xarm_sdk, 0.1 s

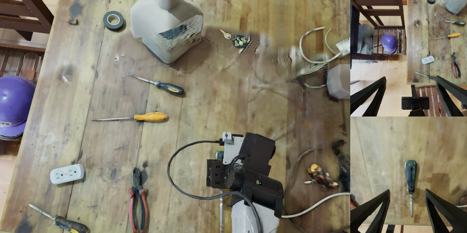R 392 -323 90, 12 1 -99, 8 -100 0, 69. L 278 279 320, 47 0 -88, 3 -100 2, 98. Camera 385 -163 744, 21 -1 -98, 11 -99 4
right.set_servo_cartesian([391.7, -323.5, 89.7, -179.9, -7.0, 4.4])
right.set_gripper_position(600)
left.set_servo_cartesian([277.6, 279.1, 319.6, 178.9, -28.0, 2.0])
left.set_gripper_position(850)

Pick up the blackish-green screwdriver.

right.set_servo_cartesian([394.8, -327.0, 81.2, -179.9, -5.6, 4.9])
right.set_gripper_position(592)
